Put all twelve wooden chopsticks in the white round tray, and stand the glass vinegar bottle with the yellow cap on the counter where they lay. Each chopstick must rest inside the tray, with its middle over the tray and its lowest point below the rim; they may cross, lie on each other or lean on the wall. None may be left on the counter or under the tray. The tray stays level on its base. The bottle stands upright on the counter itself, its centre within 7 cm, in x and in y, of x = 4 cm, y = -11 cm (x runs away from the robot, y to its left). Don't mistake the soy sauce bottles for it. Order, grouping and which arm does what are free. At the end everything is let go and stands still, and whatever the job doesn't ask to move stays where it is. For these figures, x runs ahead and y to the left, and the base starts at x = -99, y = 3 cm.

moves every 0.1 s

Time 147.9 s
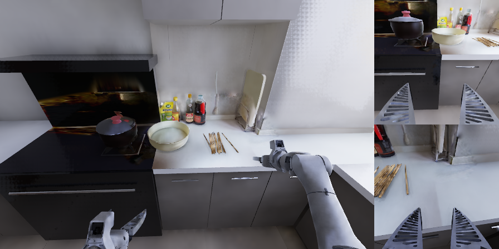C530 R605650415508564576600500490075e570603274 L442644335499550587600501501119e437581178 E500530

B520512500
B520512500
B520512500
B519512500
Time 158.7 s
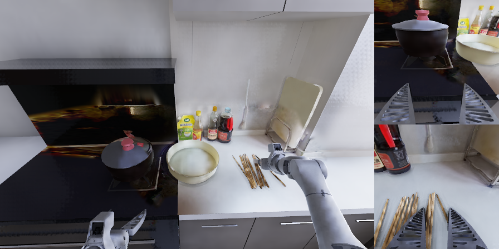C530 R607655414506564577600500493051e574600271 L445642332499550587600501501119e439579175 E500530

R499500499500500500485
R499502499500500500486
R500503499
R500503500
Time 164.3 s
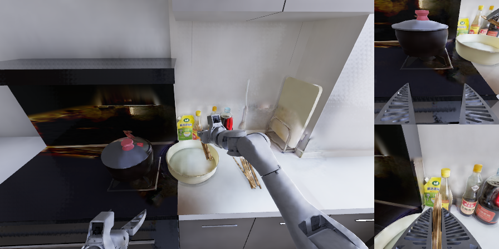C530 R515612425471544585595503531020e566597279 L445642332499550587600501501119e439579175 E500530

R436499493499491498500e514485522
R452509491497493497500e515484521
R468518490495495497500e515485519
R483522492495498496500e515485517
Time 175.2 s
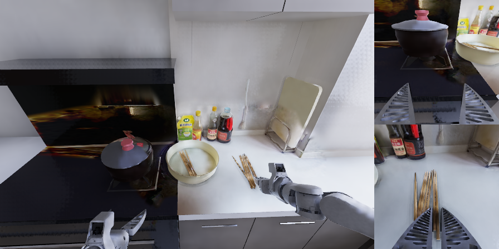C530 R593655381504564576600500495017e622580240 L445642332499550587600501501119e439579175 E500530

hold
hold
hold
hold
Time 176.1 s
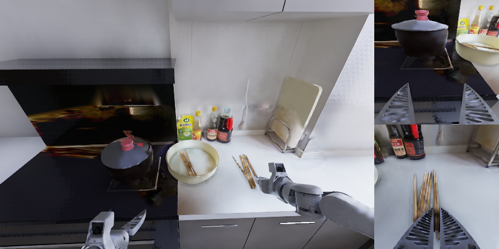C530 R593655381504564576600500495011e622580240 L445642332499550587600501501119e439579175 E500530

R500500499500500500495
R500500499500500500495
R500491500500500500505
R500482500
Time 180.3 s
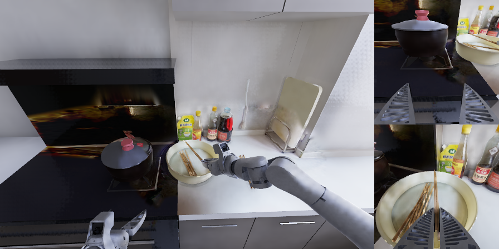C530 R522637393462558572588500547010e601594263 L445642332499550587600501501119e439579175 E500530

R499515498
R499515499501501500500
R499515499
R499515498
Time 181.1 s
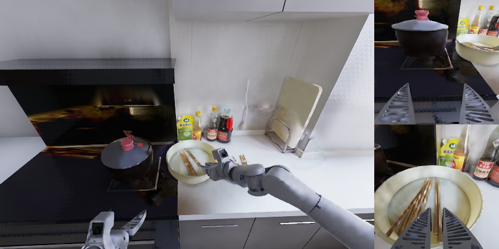C530 R522643392462557573588499547027e600595261 L445642332499550587600501501119e439579175 E500530

hold
hold
hold
R506482500501502500511
R512463501501504501511
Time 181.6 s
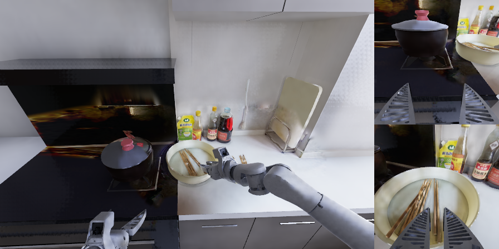C530 R524639393463556574589499545034e601595261 L445642332499550587600501501119e439579175 E500530

R525458504503507502523
R535467504504509502518
R540473503504511502526
R540472503504511502518
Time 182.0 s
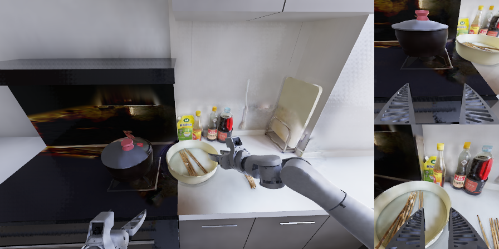C530 R539624396473551582595499532063e604594258 L445642332499550587600501501119e439579175 E500530

R522484500502506501511
R506496498
R499500498
R499500498
R499500498
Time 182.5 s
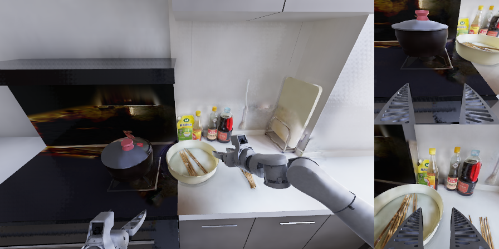C530 R542622396476550583596499529069e605593257 L445642332499550587600501501119e439579175 E500530

R499499499
R499499500
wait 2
R512503506500503500500e496503499
R542515519498509499500e486509501
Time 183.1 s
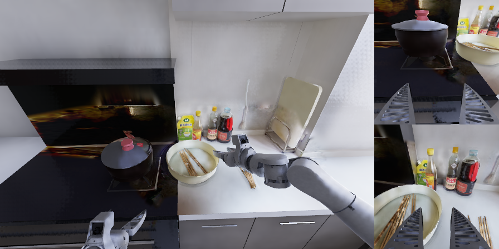C530 R547622398478550584597499526069e604594257 L445642332499550587600501501119e439579175 E500530

R576538525493515498500e476514503
R591560515488519499500e470516503
R582570499486518500500e470515502
R552557490488511501500e478510501
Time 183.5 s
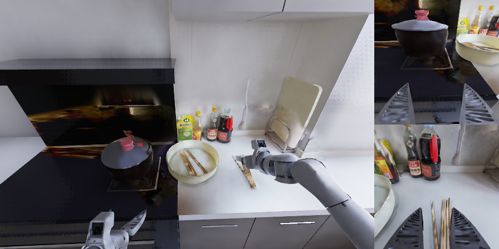C530 R578639404498560580600499504069e595599258 L445642332499550587600501501119e439579175 E500530

R518530492493504501500e489505501
R502509496
hold
hold
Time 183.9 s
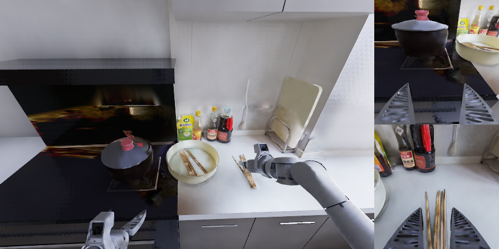C530 R582647402500564576600500500069e593600258 L445642332499550587600501501119e439579175 E500530

hold
R500504500
R500507500
R499509500
R499509500
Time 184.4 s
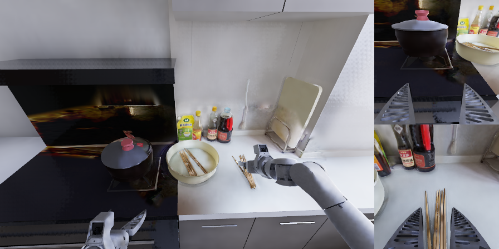C530 R582648402500564577600500500069e592600258 L445642332499550587600501501119e439579175 E500530

R499509499
R499508499
R499508499
R499507499
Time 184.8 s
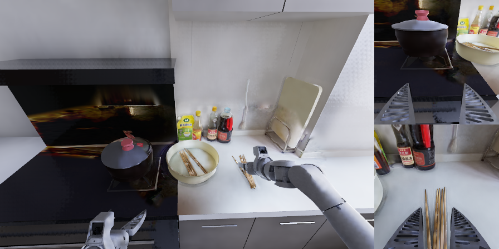C530 R582650402500564577600500500069e592600257 L445642332499550587600501501119e439579175 E500530

R498507498
R498507498
R498506499
R499505499
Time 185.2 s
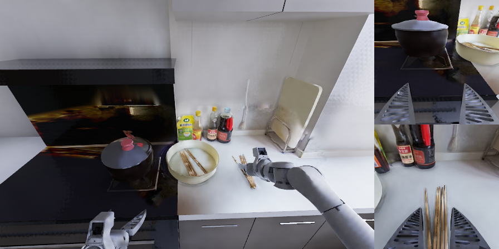C530 R582652402500564576600500500069e592601257 L445642332499550587600501501119e439579175 E500530

R499505499
R499505499
R499506499
R499505499
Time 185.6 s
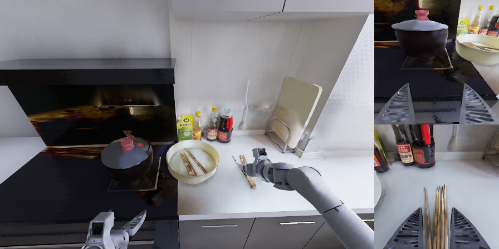C530 R582653402500564576600500500069e592601257 L445642332499550587600501501119e439579175 E500530

R499505499
R499505499
R499505499
R499505499
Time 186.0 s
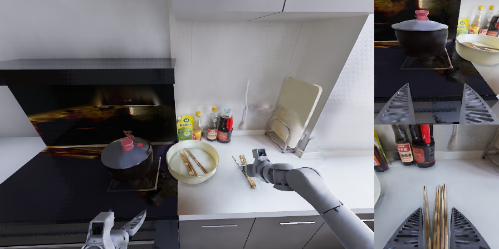C530 R582654402500564576600500500069e592601256 L445642332499550587600501501119e439579175 E500530

R499504499
R498504499500500500486
R498503498500500500486
R499503498500500500477
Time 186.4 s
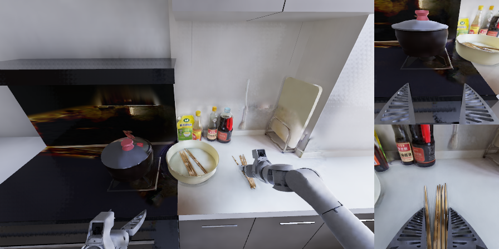C530 R582655402500564576600500500050e592601256 L445642332499550587600501501119e439579175 E500530

R500502499500500500486
R500502500500500500487
R500503499
R499502499500500500492
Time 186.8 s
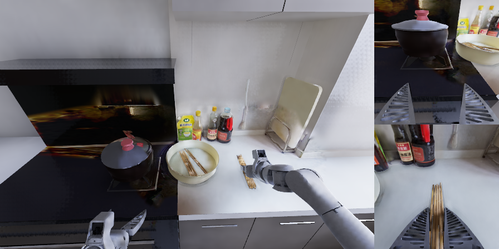C530 R582655402500564577600500500032e592601256 L445642332499550587600501501119e439579175 E500530

R499501499500500500495
R499501499
R499501499
R499501499
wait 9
R499501499500499500495
R499501499500499500507
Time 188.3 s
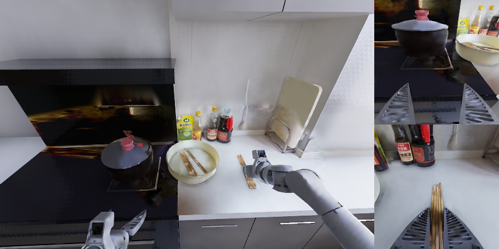C530 R582655402500564577600500500030e592601256 L445642332499550587600501501119e439579175 E500530

hold
hold
hold
R498492499
R498483498
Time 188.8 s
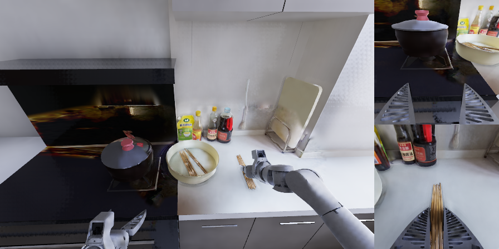C530 R581654402499565576600500501030e591601256 L445642332499550587600501501119e439579175 E500530

R486469501502500500500
R473460504504500500500
R462455505505500501500
R462453506506500501500
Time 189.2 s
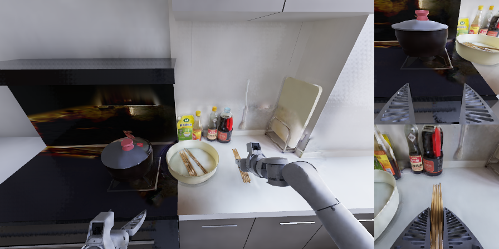C530 R571641402500561579600499501030e587602258 L445642332499550587600501501119e439579175 E500530

R461454506505500501500
R461455505505500501500
R460453506505500501500
R461454505505500501500
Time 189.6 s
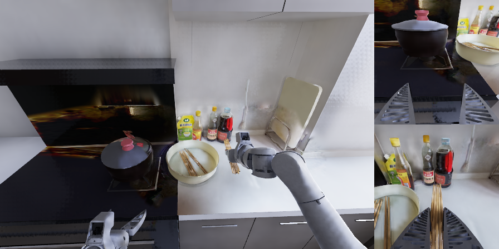C530 R556625403500557582600499501030e578604262 L445642332499550587600501501119e439579175 E500530

R475469504504500501500e487499510
R491485503e499499504
R503494503
R503494503
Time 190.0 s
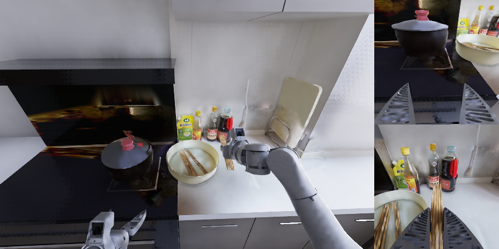C530 R551621403499555583600500501030e575603264 L445642332499550587600501501119e439579175 E500530

R502494503
R502495503
R502496502
R501498501
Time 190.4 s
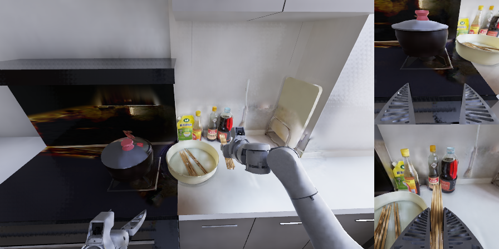C530 R551620403499555584600500501030e575603264 L445642332499550587600501501119e439579175 E500530

R501498500
hold
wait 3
R486503503500497500500e499499504
R452509509499491501500e493496512
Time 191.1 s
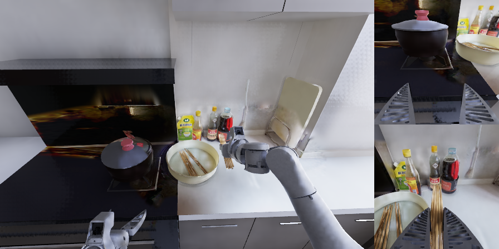C530 R547621404496555583600501504030e574603265 L445642332499550587600501501119e439579175 E500530

R416516513498484501500e487493521
R402517513498481500500e484490527
R411514509499482498500e485490525
R442508505500488498500e490492518
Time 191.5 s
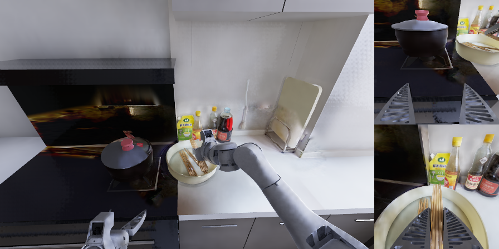C530 R511628407477558578596500528030e569600273 L445642332499550587600501501119e439579175 E500530

R477501504501495499500e496496508
R496499503
hold
hold
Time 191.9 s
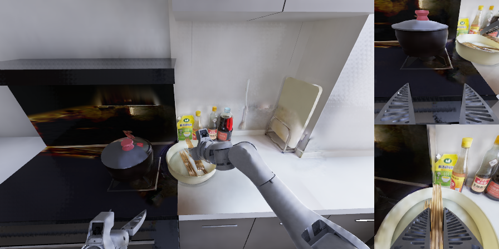C530 R508628408475557578595500530030e568599275 L445642332499550587600501501119e439579175 E500530

hold
hold
hold
hold
R499506500
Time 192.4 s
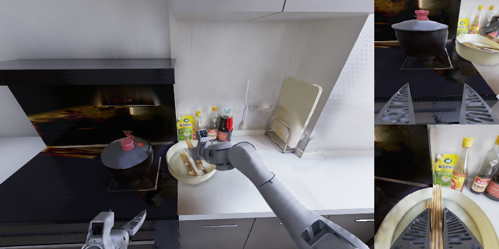C530 R508628408475557578595500531030e568599275 L445642332499550587600501501119e439579175 E500530

R498511501
R499515501
R500517500
R501518499
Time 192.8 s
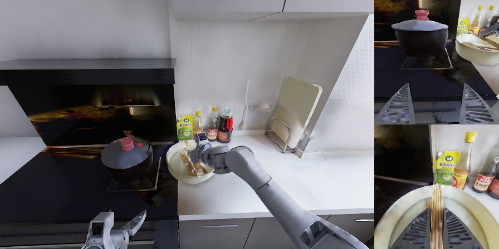C530 R507633409475557578595500531030e569600274 L445642332499550587600501501119e439579175 E500530

R501518498
R502518498
R502518498
R502519498
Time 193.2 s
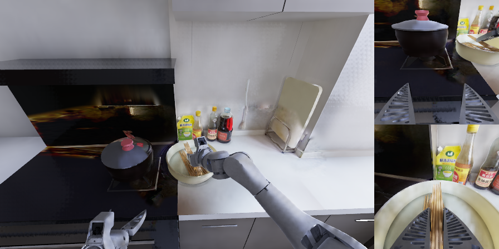C530 R507639409475557578595500531030e569600272 L445642332499550587600501501119e439579175 E500530

R502519498
R502512498499500500519
R502506498499500500519
R501503499499500500513
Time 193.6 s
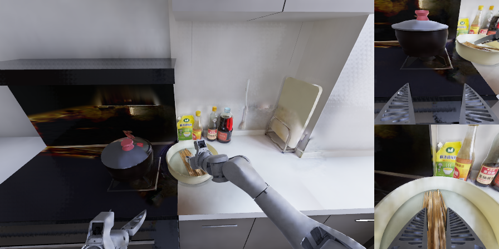C530 R507642409475557578595500531046e569601271 L445642332499550587600501501119e439579175 E500530

R502503499
R502502499
R501502499
R501502498
R503482505501501500507
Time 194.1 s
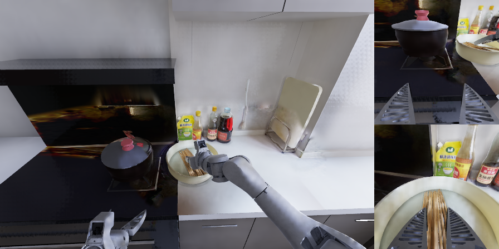C530 R507642409475557578595500531048e569600272 L445642332499550587600501501119e439579175 E500530

R506462512502501500507
R508451526505502501507
R510452535507503502505
R512455539508503502506
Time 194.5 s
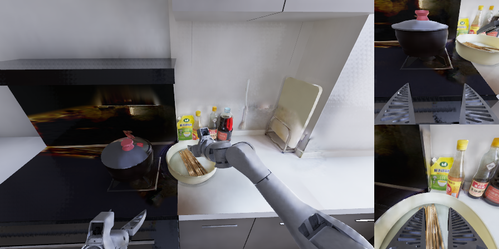C530 R510629416476554581596499528055e569598277 L445642332499550587600501501119e439579175 E500530

R513454540509503503505
R514454541509503502506
R515454540509503502505
R515453540509503502506
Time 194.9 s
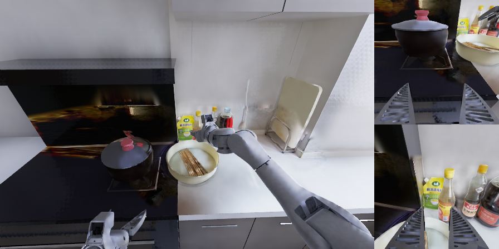C530 R516611433478543587597500525062e569592286 L445642332499550587600501501119e439579175 E500530

R515453540509503502505
R514453540509503502506
R514452540509503502505
R508468525506502501500
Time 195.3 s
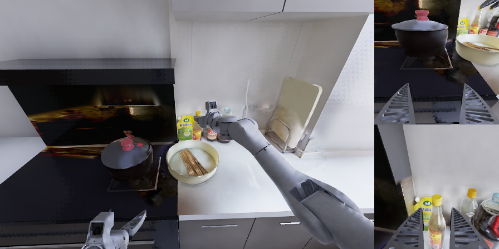C530 R521596447480534592598500521067e568587292 L445642332499550587600501501119e439579175 E500530

R503483510503501501500
R499494502
R500494501
R500495501
R500495501
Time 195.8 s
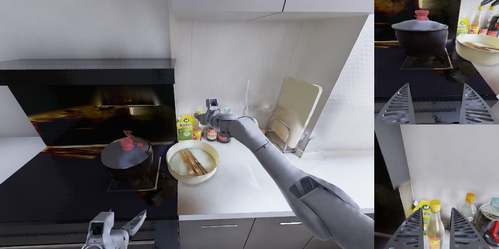C530 R522595448480533592598500521067e568586294 L445642332499550587600501501119e439579175 E500530

R499496501
R499497501
R500497501
hold
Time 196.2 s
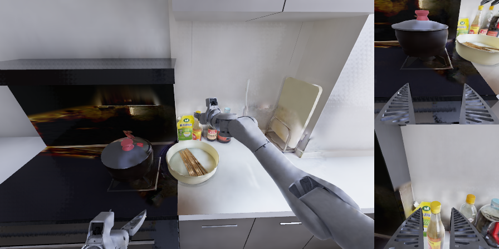C530 R521594448480532593598500521067e567586294 L445642332499550587600501501119e439579175 E500530

hold
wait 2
R499503505
R497505510
R495506512500500499496
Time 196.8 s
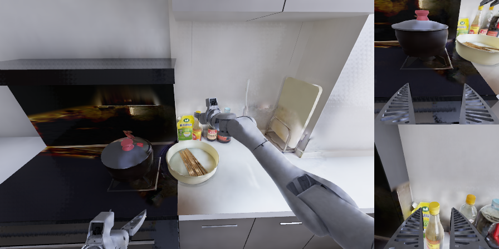C530 R521595451481532593598500520067e566584295 L445642332499550587600501501119e439579175 E500530

R493505512
R494505512500500500494
R494505512
R494505512
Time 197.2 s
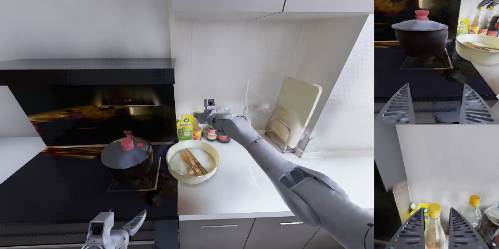C530 R520597456481532593598500520061e563581298 L445642332499550587600501501119e439579175 E500530

R493505512
R493505512500500500495
R493505512500500500495
R495502507500499500484
